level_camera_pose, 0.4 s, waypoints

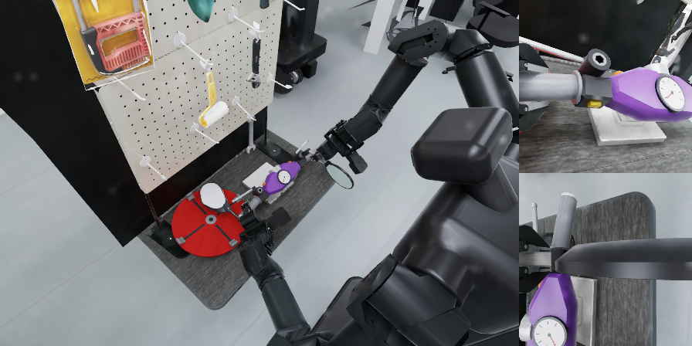R 216 888 773, -36 87 33, -65 1 -76, 14. L -34 974 597, -16 43 89, 50 81 -30, 29. Camera 1069, 0 79 62, 100 0 0
R554722443464587533435501424014 L491744399484543589550581470029

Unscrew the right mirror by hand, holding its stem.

R556720449464587534497535406011 L492744399483543589550582470000
